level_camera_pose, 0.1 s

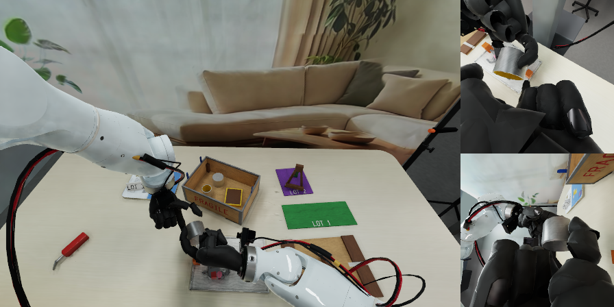R -97 555 272, -56 35 75, 75 61 26, 53, tips -19 -118 200, -15 -183 196, -20 -127 109, -5 -129 101, 11 -125 93. L -124 561 272, 78 46 -43, -59 77 -24, 69, tips -47 91 193, -42 172 193, -33 122 110, -15 126 104, -3 128 97. Camera 704, -1 70 72, 100 1 0
R476639318444535575575561526053t500500500i500500500m500500500r500500500l500500500 L469640318578546457441577476069t500500500i500500500m500500500r500500500l500500500

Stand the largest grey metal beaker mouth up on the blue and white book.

R476639318444536575575561526033 L470641317578546457441577475072i501499500
